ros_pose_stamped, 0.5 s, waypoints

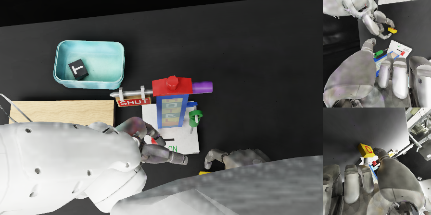R 278 -72 33, 5 52 -85, -98 18 5, 29, tips -46 -77 197, -44 -114 198, -24 -79 96, -4 -83 91, 16 -88 80. L 312 18 203, -31 -60 -74, 63 45 -63, 60, tips -51 60 200, -50 131 200, -25 76 99, -5 79 94, 14 82 84. Camera 191 54 871, 31 -5 -95, -17 -99 0
right_pose: {position: {x: 0.2781, y: -0.0723, z: 0.0334}, orientation: {x: -0.611, y: 0.743, z: 0.192, w: 0.195}}
right_gripper: {position: 0.0295}
right_thumb: {thumb_x: -0.0460, thumb_y: -0.0768, thumb_z: 0.1971}
right_index: {index_x: -0.0440, index_y: -0.1143, index_z: 0.1977}
right_middle: {middle_x: -0.0239, middle_y: -0.0786, middle_z: 0.0960}
right_ring: {ring_x: -0.0043, ring_y: -0.0827, ring_z: 0.0907}
right_little: {little_x: 0.0163, little_y: -0.0882, little_z: 0.0796}
left_pose: {position: {x: 0.3117, y: 0.0183, z: 0.2031}, orientation: {x: -0.381, y: -0.850, z: 0.363, w: 0.021}}
left_gripper: {position: 0.0600}
left_thumb: {thumb_x: -0.0511, thumb_y: 0.0604, thumb_z: 0.1998}
left_index: {index_x: -0.0502, index_y: 0.1314, index_z: 0.1999}
left_middle: {middle_x: -0.0248, middle_y: 0.0762, middle_z: 0.0993}
left_ring: {ring_x: -0.0047, ring_y: 0.0786, ring_z: 0.0940}
left_little: {little_x: 0.0141, little_y: 0.0822, little_z: 0.0845}

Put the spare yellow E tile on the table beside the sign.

right_pose: {position: {x: 0.2791, y: -0.0745, z: 0.0373}, orientation: {x: -0.611, y: 0.743, z: 0.190, w: 0.196}}
right_gripper: {position: 0.0325}
right_index: {index_x: -0.0439, index_y: -0.1139, index_z: 0.1976}
left_pose: {position: {x: 0.3116, y: 0.0183, z: 0.2032}, orientation: {x: -0.381, y: -0.850, z: 0.362, w: 0.022}}
left_gripper: {position: 0.0622}
left_thumb: {thumb_x: -0.0508, thumb_y: 0.0611, thumb_z: 0.1998}
